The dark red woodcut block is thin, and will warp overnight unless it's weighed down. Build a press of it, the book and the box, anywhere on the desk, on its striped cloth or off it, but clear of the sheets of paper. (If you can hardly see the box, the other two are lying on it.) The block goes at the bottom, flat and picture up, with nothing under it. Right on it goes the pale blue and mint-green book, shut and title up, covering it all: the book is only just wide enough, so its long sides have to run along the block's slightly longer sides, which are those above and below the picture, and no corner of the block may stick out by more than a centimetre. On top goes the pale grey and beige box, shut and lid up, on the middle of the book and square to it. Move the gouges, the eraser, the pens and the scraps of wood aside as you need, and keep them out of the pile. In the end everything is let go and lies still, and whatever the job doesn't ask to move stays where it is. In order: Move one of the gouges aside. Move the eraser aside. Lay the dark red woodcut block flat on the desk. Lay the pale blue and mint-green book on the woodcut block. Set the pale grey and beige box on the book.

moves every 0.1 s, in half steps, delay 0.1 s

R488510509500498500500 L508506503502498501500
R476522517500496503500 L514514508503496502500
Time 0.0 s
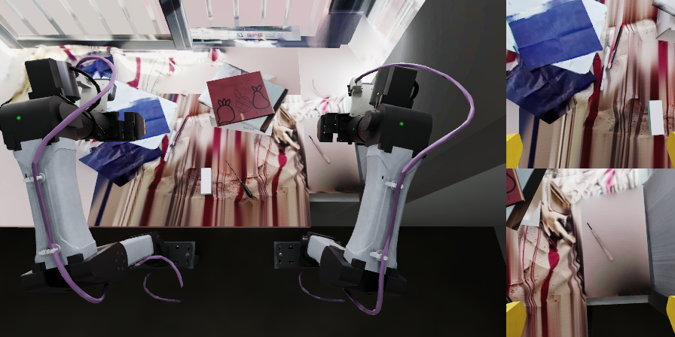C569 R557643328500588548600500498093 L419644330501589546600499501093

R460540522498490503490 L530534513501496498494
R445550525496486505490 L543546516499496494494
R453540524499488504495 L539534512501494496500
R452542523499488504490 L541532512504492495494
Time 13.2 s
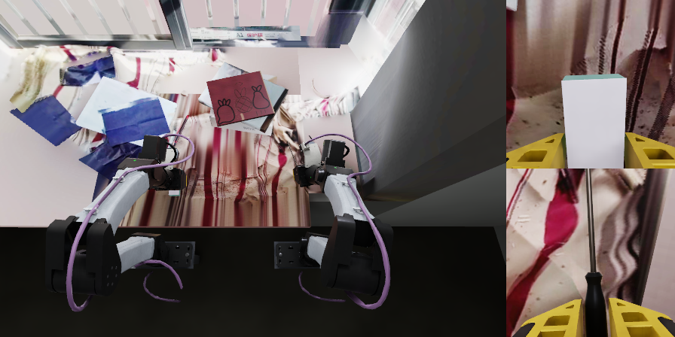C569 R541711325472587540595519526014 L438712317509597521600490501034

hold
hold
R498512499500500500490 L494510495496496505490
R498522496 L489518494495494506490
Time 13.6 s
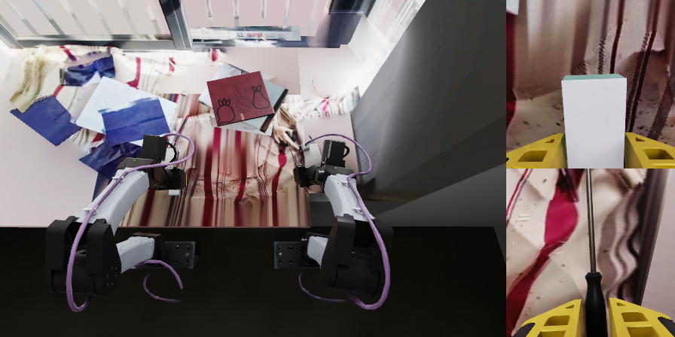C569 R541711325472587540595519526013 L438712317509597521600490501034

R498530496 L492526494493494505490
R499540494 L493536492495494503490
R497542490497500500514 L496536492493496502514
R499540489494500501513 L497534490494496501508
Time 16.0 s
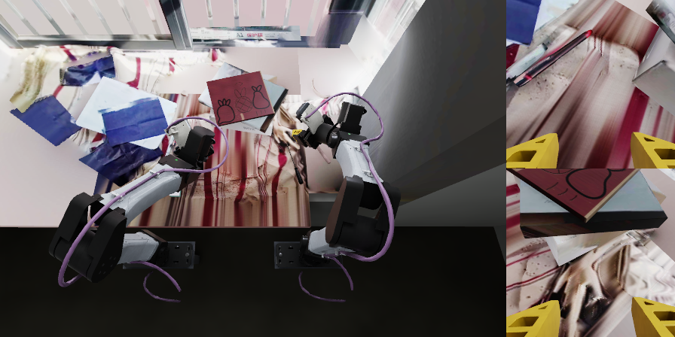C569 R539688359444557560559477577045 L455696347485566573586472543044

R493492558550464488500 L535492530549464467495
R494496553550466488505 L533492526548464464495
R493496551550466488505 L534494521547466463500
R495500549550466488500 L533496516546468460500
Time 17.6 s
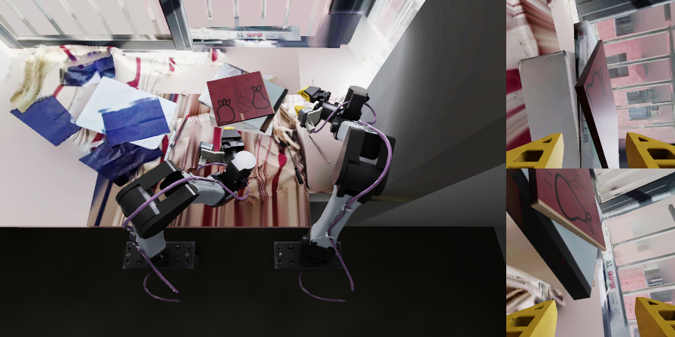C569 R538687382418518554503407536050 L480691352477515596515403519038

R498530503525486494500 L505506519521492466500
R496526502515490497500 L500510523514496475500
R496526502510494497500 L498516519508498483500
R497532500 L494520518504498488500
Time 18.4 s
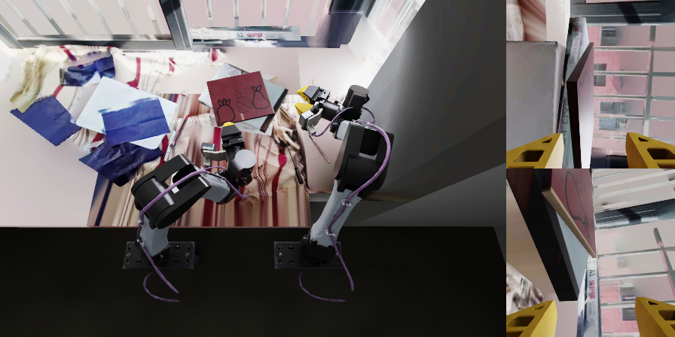C569 R538686382415513551497402519050 L481689356474508596497400508038

R488536493486502505500 L490526490
R488538493485502503500 L490528490496502505500
R489538494486502505500 L493526492496502505500
R491538493486502505500 L493526492496502505500
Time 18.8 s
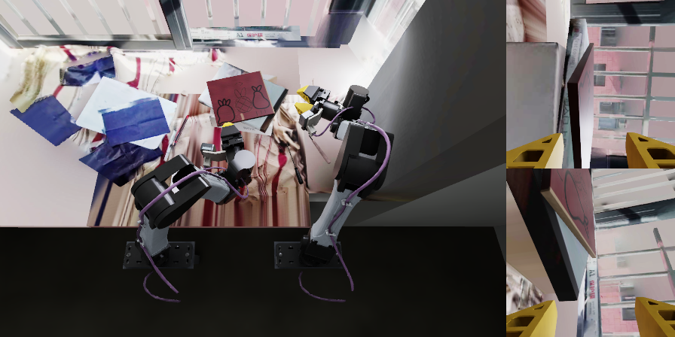C569 R538686383415512551497402519050 L481689355474508596497400508038

R491538493486502505500 L495526493496502505500
R489538494486502505500 L493526492
R488538493486502505500 L493526492
R489538494486502505500 L493526492
R491538493486502505500 L493526492
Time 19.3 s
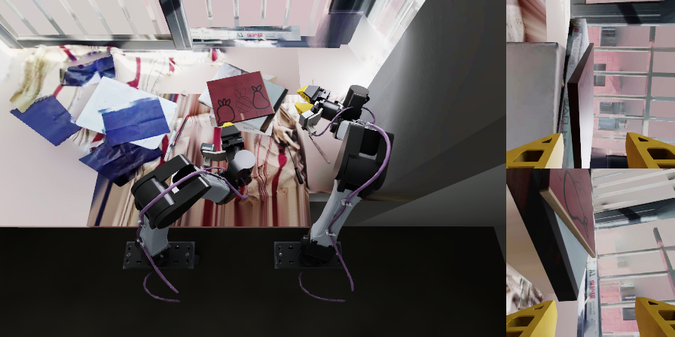C569 R538686383415512551497402519050 L481689355474508596497400508038

R491540493486502505500 L493526492
R489540491488502503500 L497524495
R489540491488502503500 L500520497
R489540491488500503500 L501512498
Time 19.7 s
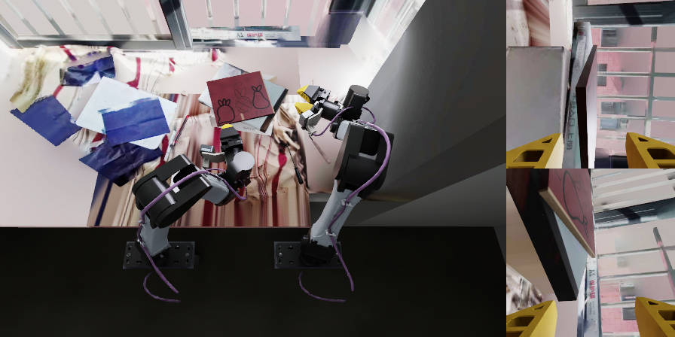C569 R538686383415512551497402519050 L480691355473509596498400509038

R491540493486502505500 L501508498
R491540493488502503500 L501508498
R488540493488500503500 L501508498
R488540493488500503500 L501508498
R488540493488500503500 L501508498
R489540491486502505500 L501508498
R491540493486502505500 L501508498
R492538494488502503500 L500504500
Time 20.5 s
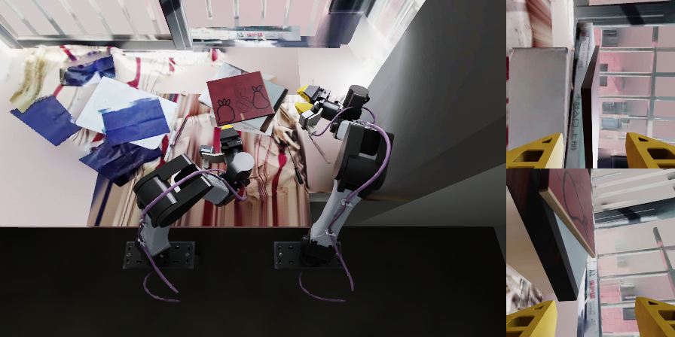C569 R538686383415512551497402519050 L480692354473509596499400509038

R494536495488502503500
R494536495488502503500
R494536495488502503500
R494536495488502503500
R494536495488502503500
R494536495488502503500
R495530496490502503500
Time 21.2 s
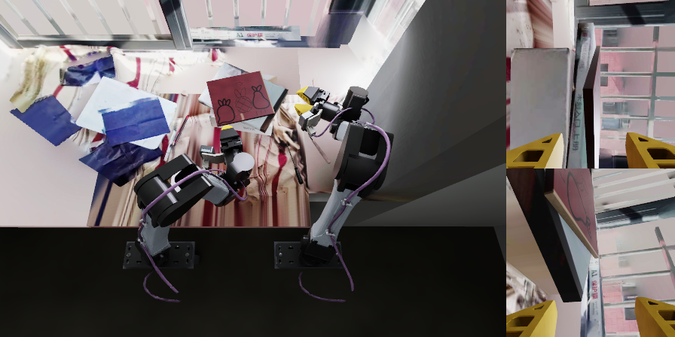C569 R538688382415513551498402522050 L480692354473509596499400509038

R496516499
hold
R499496504
R499496504
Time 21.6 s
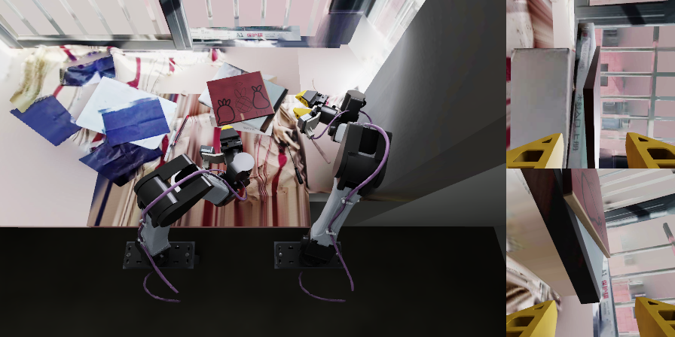C569 R538692381415514551500403526050 L480692354473509596499400509038

R499496502
R499496502
R499496502
hold
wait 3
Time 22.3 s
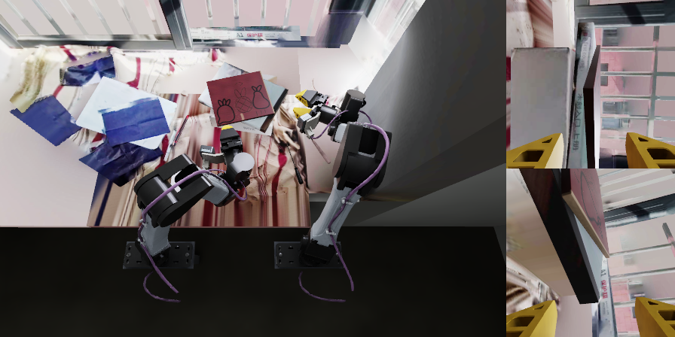C569 R537691382415514551499403525050 L480692354474509596499400509037

hold
hold
R502496504501500498500 L504504511500502500500
R502494507502498497500 L509506525
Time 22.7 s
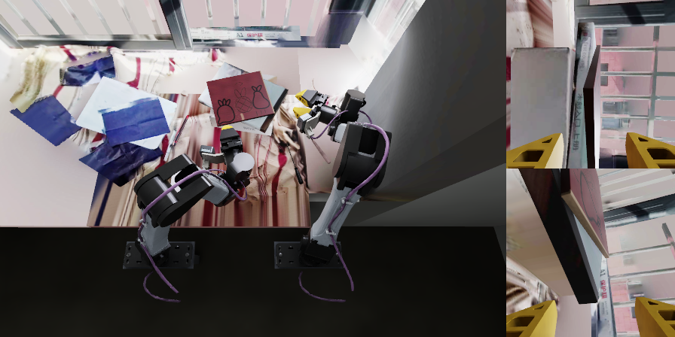C569 R537691382415514551499403525050 L480692354474509596499400509037

R502492507 L504502534
R502492507 L501490544
R502490507 L497484549504502495500
R503488510 L496488550505502497500
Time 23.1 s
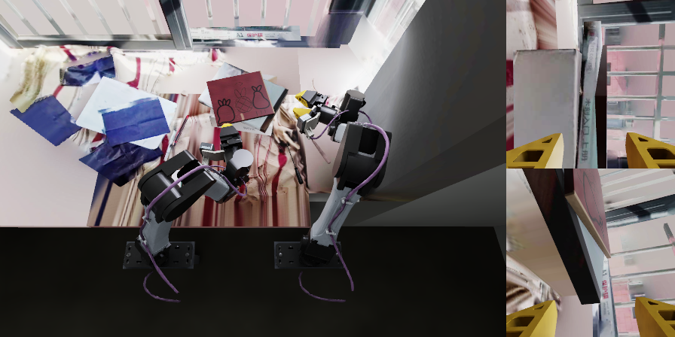C569 R537692381415514551499403525050 L479694358474510596500401511037

R503488510 L496494550
R503488510 L497492549
R503488510 L501486544504504495500
R503488510 L503482538505504494500
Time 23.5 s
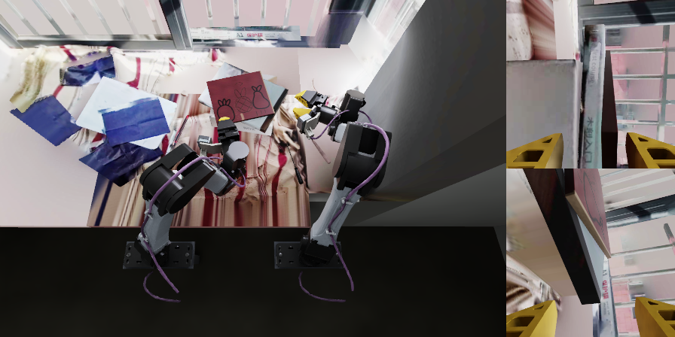C569 R537692381415514551499403525050 L477696365474510596501401511037

R503488510 L506484528504504495500
R503488510 L508490519
R503488510 L507490513504502498463
R502492507 L507490513504500498463
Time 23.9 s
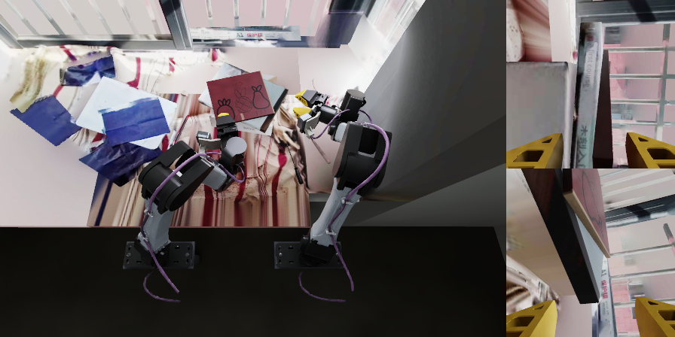C569 R538691382415514551498403525050 L476695368475510596500401510026

L506490512503500500486
L502512507493500505493
L502512507493500505493
L502512507493500505493
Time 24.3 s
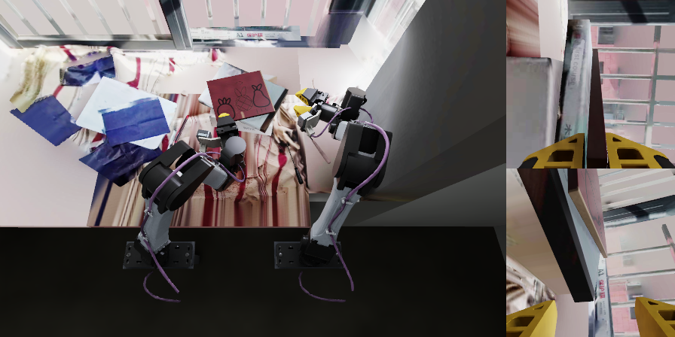C569 R538690383415515551498403524050 L477692368475507597497400506008

L498498499491500505493
L492486491489502507493
L489464481489508507493
L490442474492514504493
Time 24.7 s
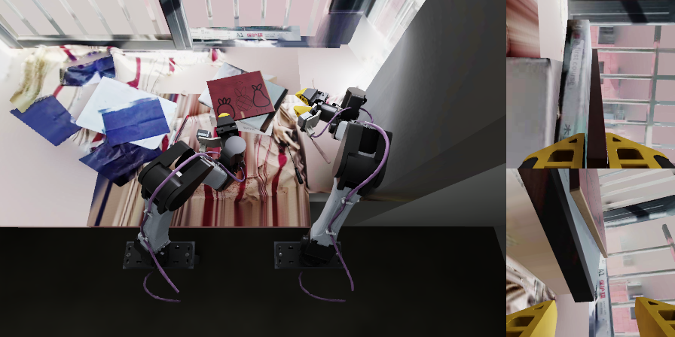C569 R538690383415515551498403524050 L476692368476507597498400507008

L488432463494526501493
L492422458498538496493
L500424454499548494493
L512426459503554492493
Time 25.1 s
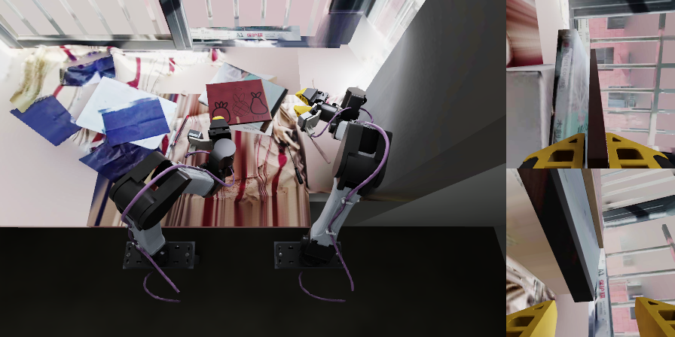C569 R538690383415515551498403524050 L473687361487514598503401514008

L525432461505558491493
L531434463507560488493
L534434460507562488493
L535434459509562489493
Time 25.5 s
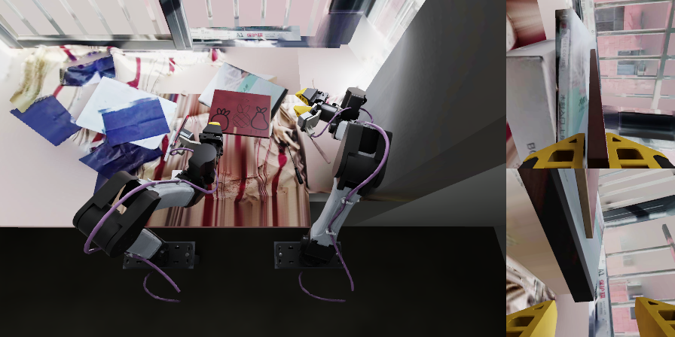C569 R538690383415515551498403524050 L472684355512519597507402519008

L536432457509564489493
L537432456510564487493
L537432453510566487493
L537430450510566487493
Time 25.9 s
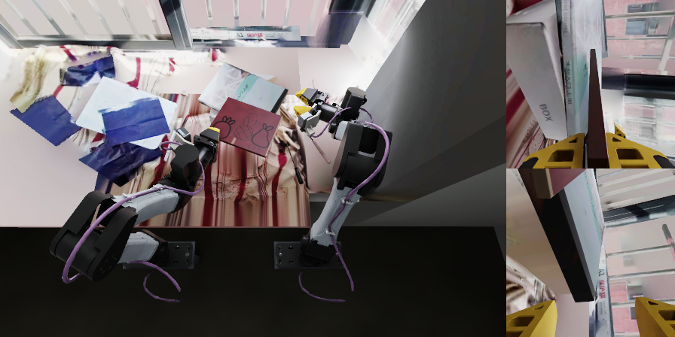C569 R538691383415515551498403524050 L474684349538524589512403521008

L539414460514566488493
L541400466519566489493
L539414470517566491493
L537420473516568492493
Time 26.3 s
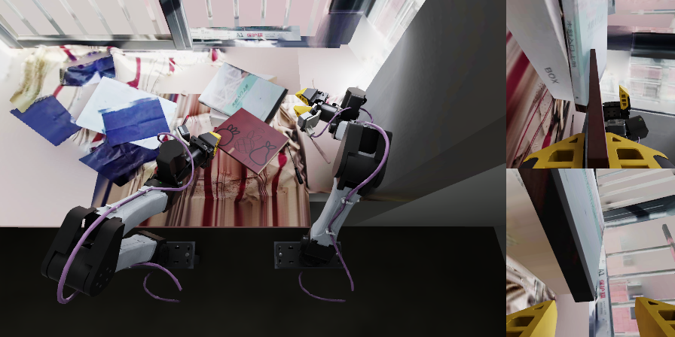C569 R538691383415515551498403524050 L476683343561528574516404523008

L533428470515568494493
L533442467511568496493
R498504499507496501500 L531456466507568498493
R497510500514492498500 L527470463500568500493
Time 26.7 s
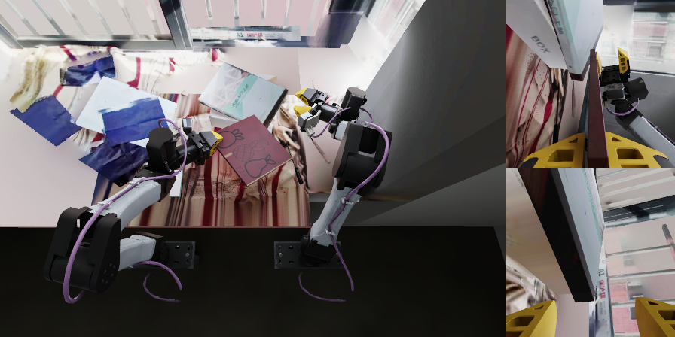C569 R538691383415515551498403524050 L478680340579528554522404518008

R498516503524490496500 L523480467498566503493
R499514504533488493500 L521486470496564505493
R489512507537486491500 L519496479495560509493
R480508510539486490500 L515506481491556511493
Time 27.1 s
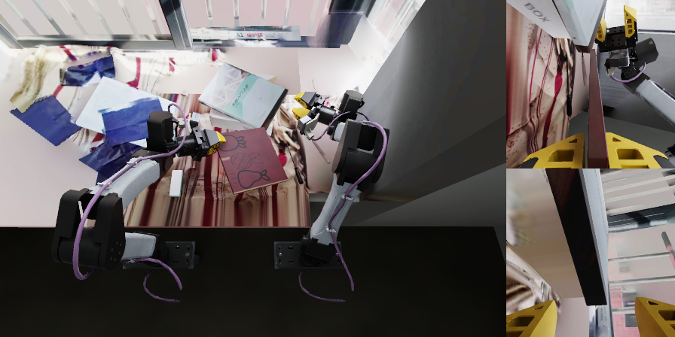C569 R537695383413512547496402518050 L481681340589534529532406512008

R480504515529492492500 L514524478488546516493
R481502518519498495500 L511536473482534519493
R488500519512504494500 L508528473485526516493
R494498518505508497500 L508508486492520514493
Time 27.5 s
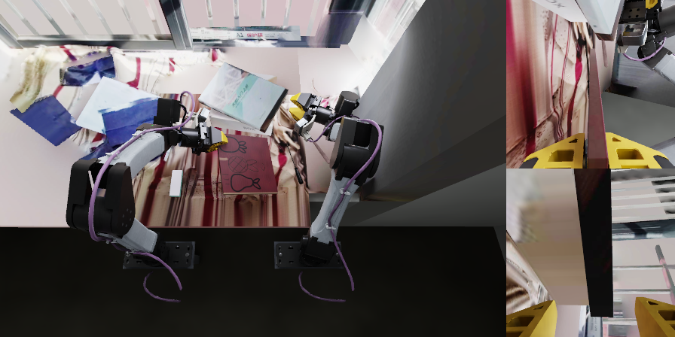C569 R534698384411509544493401507050 L481688341589545510544411508008

R499496517505508497500 L511490489497514508493
R499500517502508497500 L512486491496512505493
R498502516502508497500 L512486494496510502493
R498502516501508498500 L511482499496508499493
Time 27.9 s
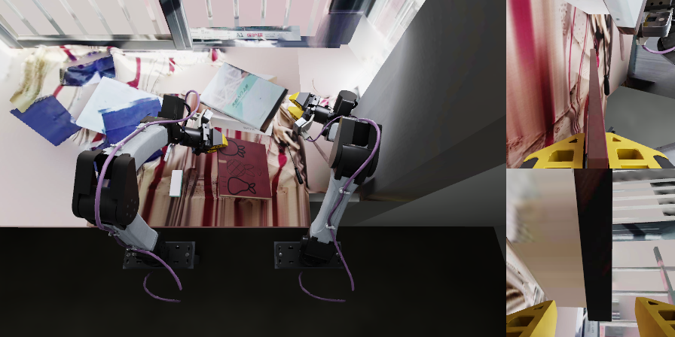C569 R534698385411509544493400506050 L481692341586551505551414506008

R498498509501506498500 L510480497497506498493
R503496502500506500500 L507476495499504494493
R505492497 L505474497502502494493
R505492497 L507474498501500493493
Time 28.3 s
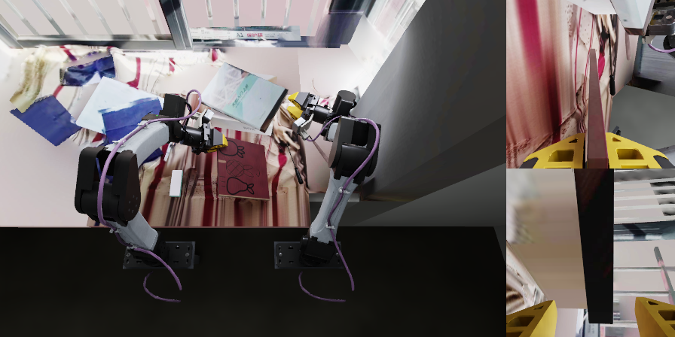C569 R533698385411509544493400506050 L481693342585553504553415504008

R504494495 L507474495499500492493
R504494495 L507474495499500492493
R504494495 L508474493498500493493
R504494495 L509472495498502493493
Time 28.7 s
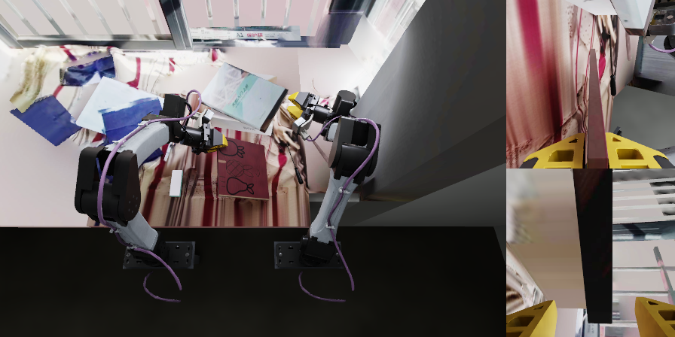C569 R533697385411509544493400506050 L481693342585553504553415503008

R504494495 L509472495498502493493
R502494494 L508472493499502492493
R502490497 L508472493498500493493
R503488500 L509472495498502493493
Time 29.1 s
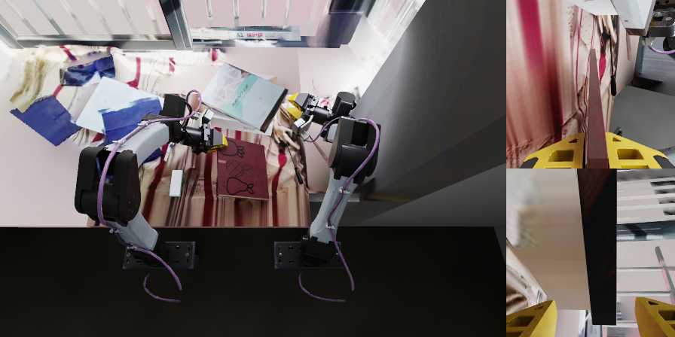C569 R533698384411509544494400507050 L481693342584553504553415503008

R503486502 L509472495498502493493
R503486502 L508472493499502492493
R504488501 L508470493499500492493
R504488501 L509470495499502492493
R504488501 L511470493499502492493
R504482501500506497500 L513456490498502486493
R506476502498508496500 L517444488498502480493
R504476501498508496500 L515474487494502482493
R503474502500508497500 L514504488490502484493
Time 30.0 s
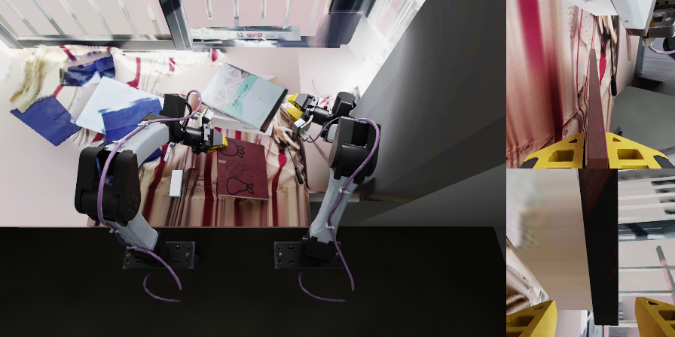C569 R533699384411509544494401509050 L481694342585553505553415503008

R503474502502506497500 L514514488488502486493
R506476502502506497500 L513524493493504492507
R506476502502506497500 L511528493500504503500
R504476501502506497500 L503528492498502516520
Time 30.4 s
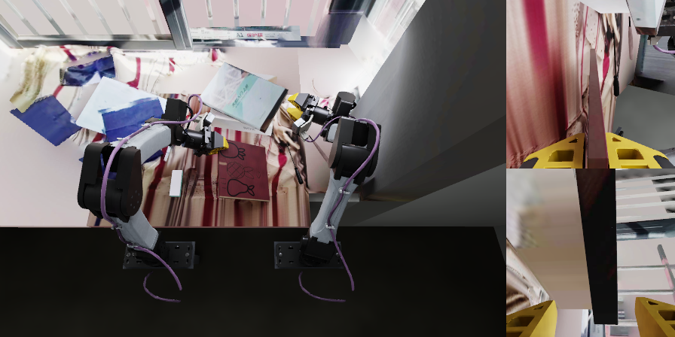C569 R533698384411510545494401509050 L481697342586551504551414503008

R504476501502506497500 L496530492492502529520
R495498503502506497500 L493544492492502539535
R486520505500504497500 L493550492493504545524
R481510518505504497500 L478560496496500540517
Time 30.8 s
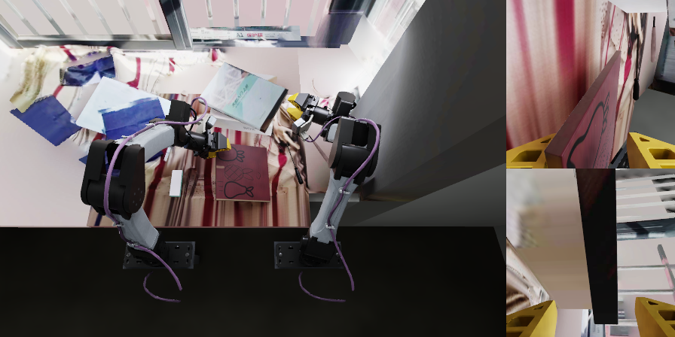C569 R533698385411510545493401508050 L480705341577564503564423504051

R477502530507504498500 L463566499498496534506
R482500529505506497500 L467546500497496523500
R483494532505506497500 L465524480490500510500
R480494532504508498500 L458510470483500502500
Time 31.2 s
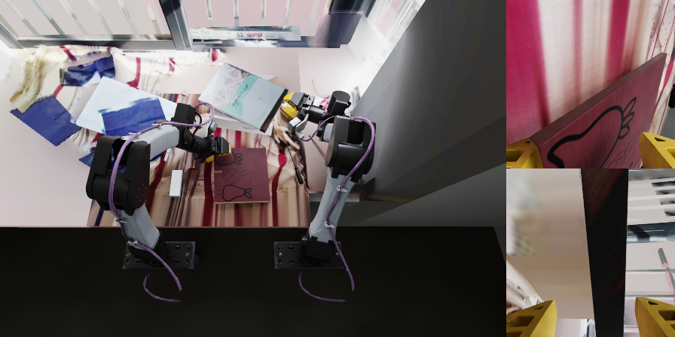C569 R529699386411509544493401507050 L478712341570572502572430504056

R478498531504508498500 L453484479489500501500
R475504529503508500500 L459456488496500502500
R479504527501508498500 L471432495503502502500
R483502528501508498500 L471412498500494510500
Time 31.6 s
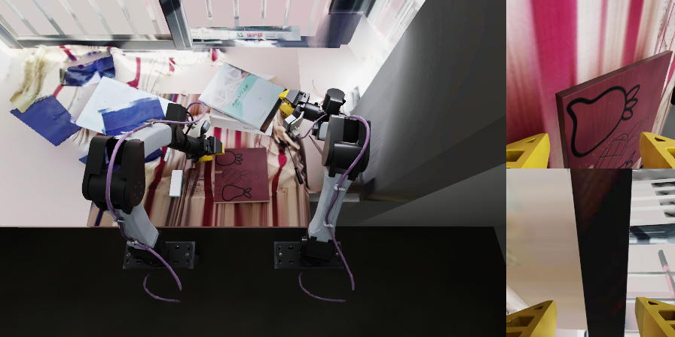C569 R525699388411509544493400507050 L472712341570572502571430505056

R485498529504508498500 L465396503499488517500
R492500524504508498500 L457400497496478522500
R497502520504508498500 L450416486487470526500
R501502518503508500460 L442436477481460528507
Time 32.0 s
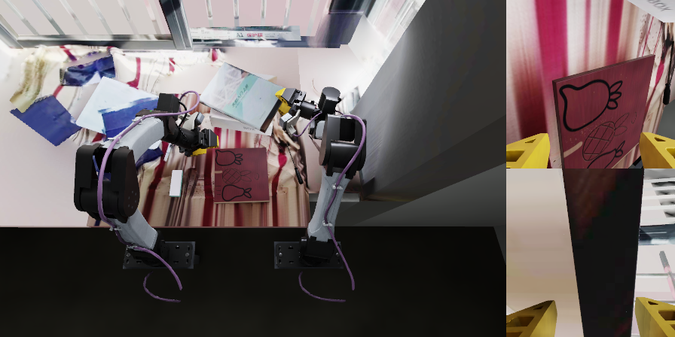C569 R522699390411509544493400506050 L467701343565576507576435506056

R500502516501506498460 L439444478477454530507
R499504514498506499470 L440444483481450531506
R498518509493506499476 L439438488484448530500
R498518509493506499476 L441436492488446529505
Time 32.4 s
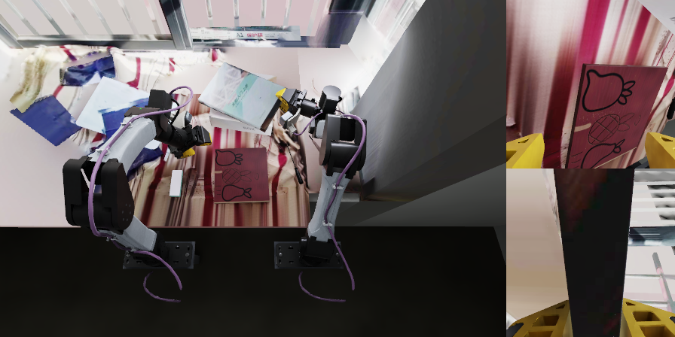C569 R523697391411508544492400501024 L460697341552584511581447526064

R498518509493506499476 L441436494491442528500
R498518509493506499490 L452436493493444528505
R498518509493506499490 L464436494495444526500
R498518509493506499490 L466434498499444524500
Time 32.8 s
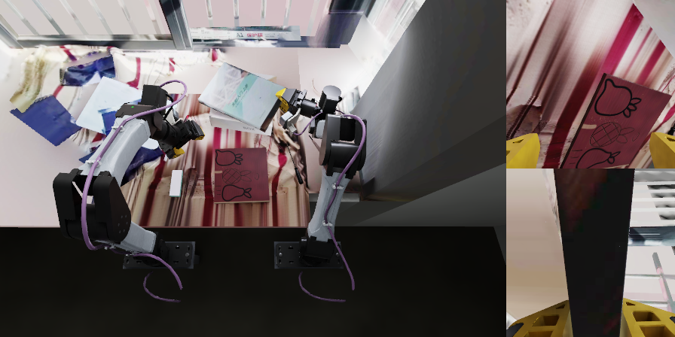C569 R523697391411508544492400502024 L453692342538591518578458546070

R499518507493506499490 L468434503502442524500
R499486507496506499490 L468434503506442522500
R499456507498506499490 L471432505507444521500
R499448507501506498490 L473438502508454516500
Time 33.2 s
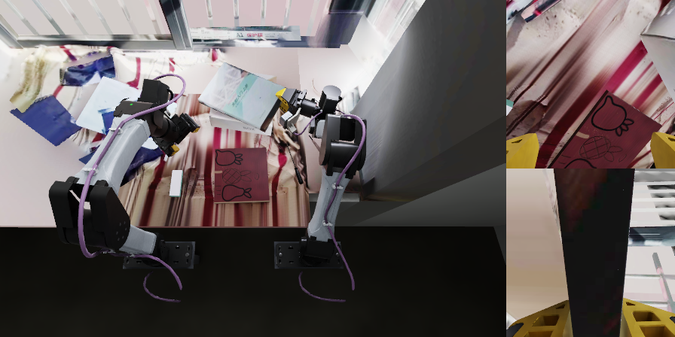C569 R523697391411507544492400502024 L449687344522594525567466566071

R498452499500506497490 L473436505510452516500
R497456490498508496490 L473432505512448517500
R497450490498508496490 L477426507516444515500
R497442490498508496490 L475422509519444515500
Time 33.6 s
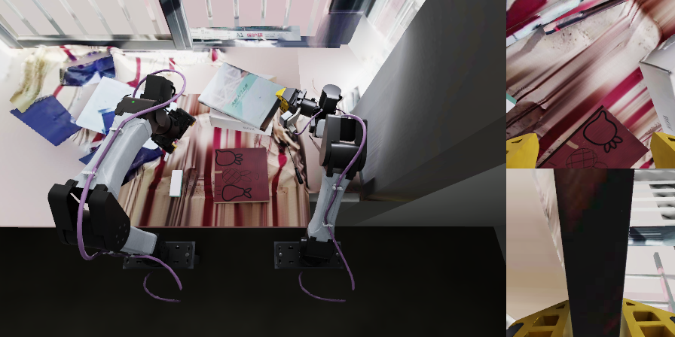C569 R522696391411509545491400503024 L448683346512595530557469576071

R501444493500506497490 L476444504512452514500
R502448494501506498490 L479464501506462512500
R504452495 L481478498501472511500
R504456495 L484486495498480509500
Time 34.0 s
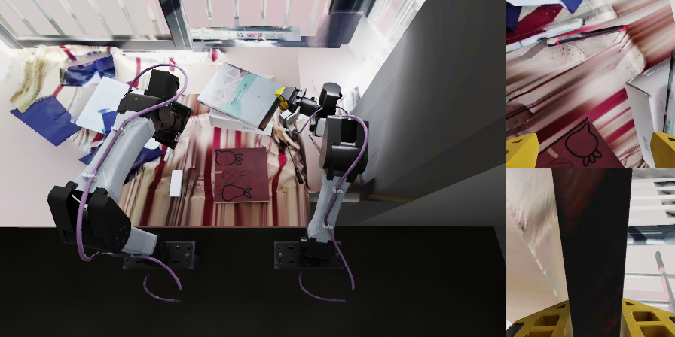C569 R522694390412511546490401504024 L446679348502594535544468584071

R505462497 L488484496499486507500
R508466496502504501490 L492482497502490504500
R510472497499504502490 L494478498506492502500
R511478496498504503490 L494476501507494501500
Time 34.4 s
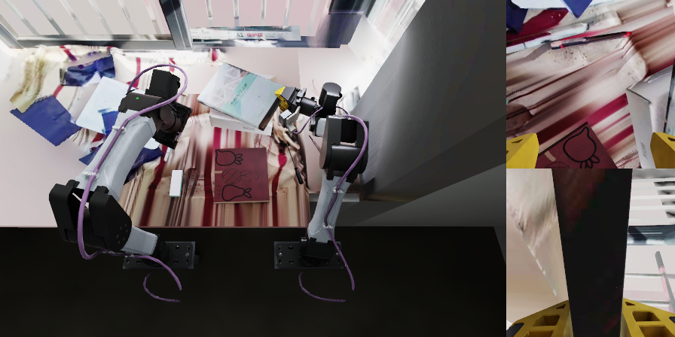C569 R522694390412511546490401504024 L445680349500594535541469586071

R511482496495504503490 L496476502507494501500
R511482496495504503490 L496476502507494501500
R511482496495504503490 L497476500507496501500
R511482496495504503490 L497478500507494501500
R508482496495504503490 L497476500507496501500
R508482496495504503490 L496478499507496501500
R508482496495504503490 L496478499506494502500
R511482496495504503490 L497478498507494501500
R511482496495504503490 L497478498506494502500
R507482495495504503490 L494478498506494502500
R504482495495504503490 L494478498506494502500
R507482495495504503490 L494478498506494502500
R507482495 L495478496506494502500
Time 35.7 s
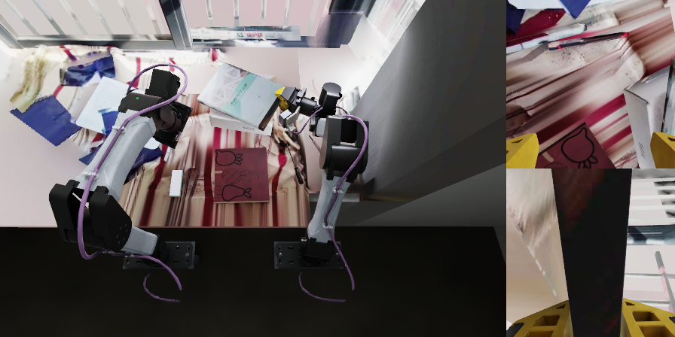C569 R522694390412511546490401505024 L446680349500593535541468585071

R507482495 L495478496506494502500
R505456494498506503490 L494478498506494502500
R506430492498508503490 L494478498506496502500
R500418484498510503490 L494478498506496502500
R493410479500510503490 L494478498506496502500
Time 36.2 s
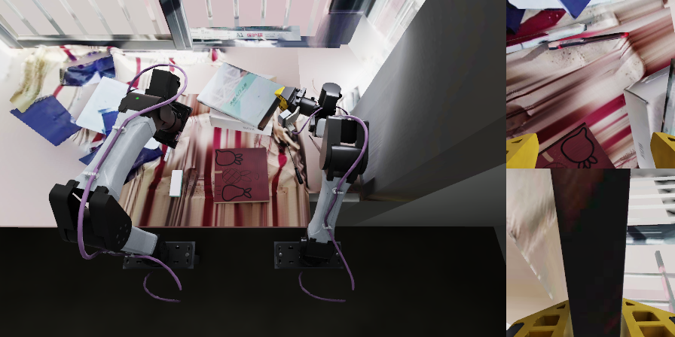C569 R521692389412511546491401506023 L446680349500593535540468586071

R493404469502514501490 L494478498506496502500
R496392464507516501490 L495478496506496502500
R494378449510522500490 L495480496506496502500
R491366440514524498490 L497480498504496501500
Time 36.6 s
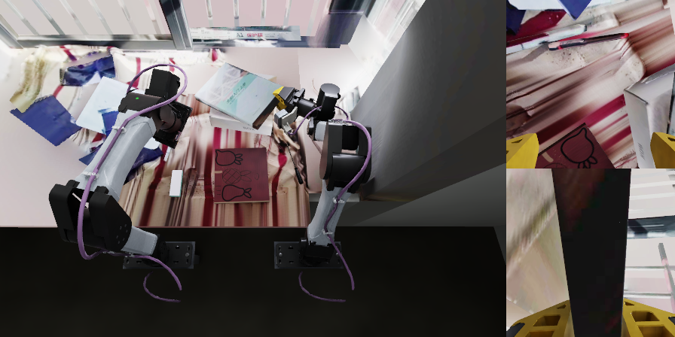C569 R520688385417516553490401514023 L445679349500593536540467586071

R489364430520528498490 L497482498
R484364426522530497490 L497484498
R486374443527522498490 L497484498
R486372446530522498490 L497484498
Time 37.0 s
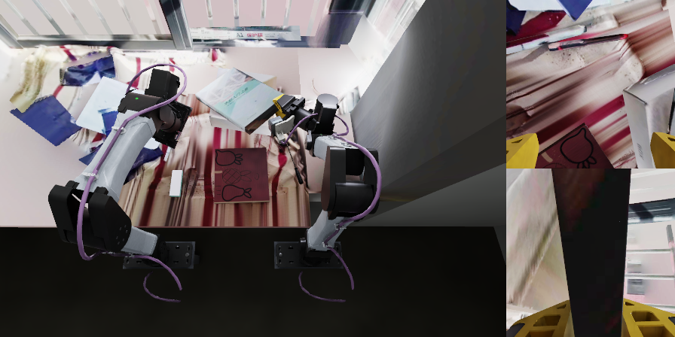C569 R518682373428524565488403524023 L445679349499593536540467586071

R488370445531526499490 L497484498
R491372447533524500490 L497484498
R490368444533528503490 L497484498
R490364444535530504490 L498486496
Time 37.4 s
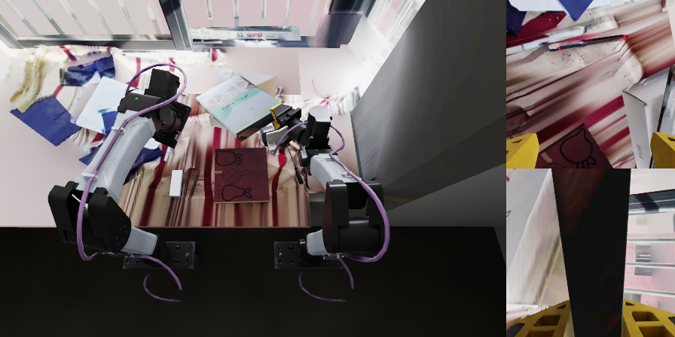C569 R516679362439531573486405529023 L445679349499593537539467586071

R493364451536528506490 L500490497
R495362448535530507490 L500496497
R495358448535532510490
R499362459537528511490
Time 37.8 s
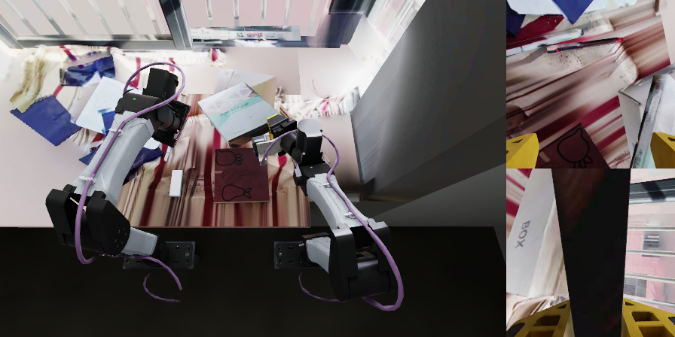C569 R513675350453538580484408535023 L445677349499592538539465585071

R499362453536530516490
R498360450535532520490
R500366464537528521490
R501344463539530528490
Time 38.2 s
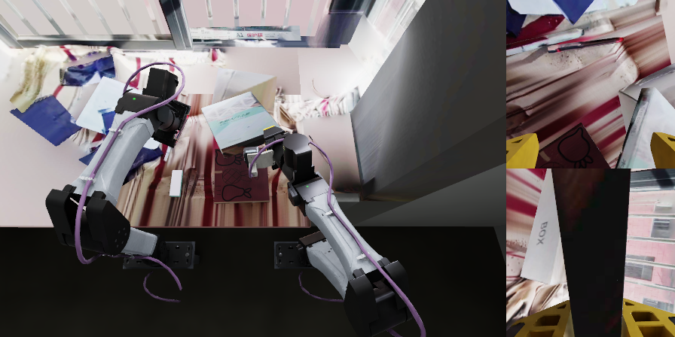C569 R511673340463543582484410540023 L445677349499592538539465585071

R504348488543524529490
R507352501543520529490
R508354516546514529490
R506354522547510527490
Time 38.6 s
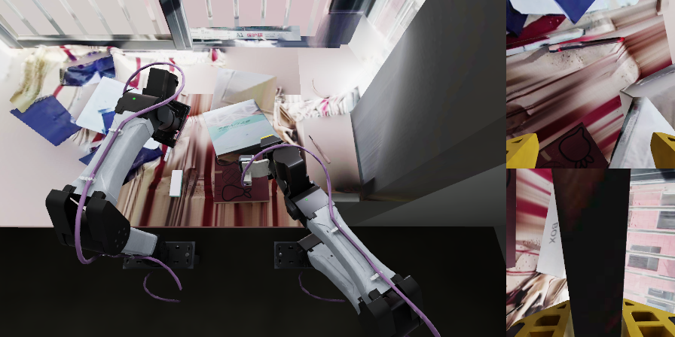C569 R510672334468545583486411543023 L445677349499593538539466586071

R507354523547510527490
R507354523547510527490
R506354522547510527490
R506354522547510527490
R506354522547510527490
R506354522547510527490
R506354522547510527490
R503356522547508527490
